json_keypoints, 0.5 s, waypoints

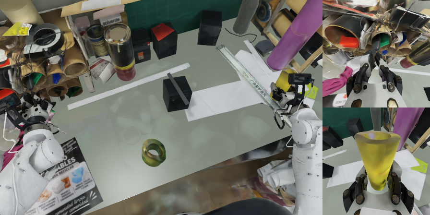R 489 -573 181, 91 -24 -34, -29 -95 -10, 51. L 707 315 278, 98 7 -16, 11 -97 22, 0. Camera 201 30 990, 40 -15 -91, -34 -94 0
{"right": {"points": [379.6, -544.2, 221.3, 499.0, -539.4, 184.1, 478.6, -606.9, 177.3]}, "left": {"points": [588.6, 306.4, 297.8, 707.7, 305.1, 280.4, 705.6, 324.4, 275.9]}}

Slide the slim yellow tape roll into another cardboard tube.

{"right": {"points": [390.5, -489.0, 252.6, 501.3, -494.3, 204.6, 494.3, -522.3, 200.4]}, "left": {"points": [610.4, 308.6, 308.4, 728.6, 305.5, 285.7, 726.4, 324.8, 280.7]}}
